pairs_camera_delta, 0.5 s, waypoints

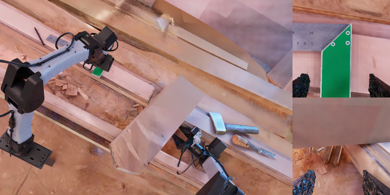R 142 156 911, -70 -64 33, 70 -52 49, 55. L -207 -155 902, -7 8 99, 93 37 4, 68. Camera 932, 25 -39 -89

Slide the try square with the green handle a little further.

R: position x=+3 y=-1 z=-2 rotation rx=-0.4 ry=+0.4 rz=+0.5 grip=+1 | L: position x=-9 y=+14 z=+32 rotation rx=-3.7 ry=-3.0 rz=+0.3 grip=+1
